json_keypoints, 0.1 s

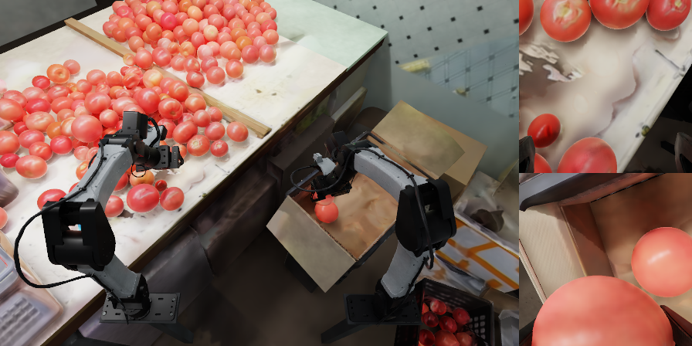R 324 -192 82, 1 25 -97, 38 -90 -23, 65. L 396 304 157, 45 -22 -87, -4 -97 23, 91. Camera -165 27 923, 57 -2 -82, 0 -100 2
{"right": {"points": [322.8, -222.3, 198.3, 307.6, -153.9, 92.1, 339.7, -230.0, 72.4]}, "left": {"points": [341.9, 330.8, 261.1, 393.2, 249.9, 169.8, 398.0, 358.2, 144.5]}}

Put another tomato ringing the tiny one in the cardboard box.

{"right": {"points": [303.7, -244.0, 200.7, 292.6, -196.2, 83.6, 326.6, -271.8, 79.0]}, "left": {"points": [351.0, 354.1, 251.4, 402.8, 293.6, 145.5, 376.5, 401.3, 130.3]}}
